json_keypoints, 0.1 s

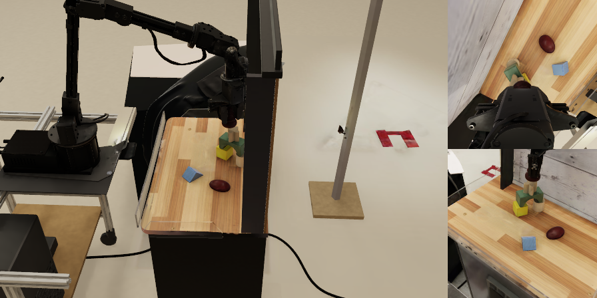R 334 44 133, 1 1 -100, -87 -48 -1, 27. Camera 354 -801 712, -3 78 -62, 100 4 0
{"arm": {"points": [332.9, 42.8, 252.6, 354.4, 55.3, 133.0, 313.7, 32.8, 132.3]}}

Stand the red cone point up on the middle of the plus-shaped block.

{"arm": {"points": [337.6, 50.4, 249.2, 353.5, 60.5, 129.4, 323.7, 43.1, 129.0]}}
